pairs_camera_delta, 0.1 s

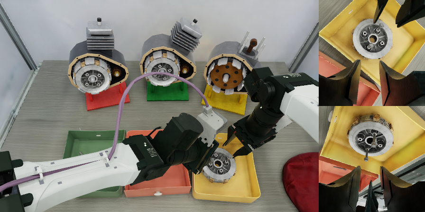R 210 118 636, -6 57 82, 49 73 -48, 32. L 123 138 625, 70 4 71, 58 54 -61, 31. Camera 709, 0 -60 -80

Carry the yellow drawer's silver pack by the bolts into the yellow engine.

R: position x=+5 y=+6 z=+10 rotation rx=-2.4 ry=+6.3 rz=+6.9 grip=+1 | L: position x=+15 y=+13 z=+15 rotation rx=+7.8 ry=+1.3 rz=+6.8 grip=+1
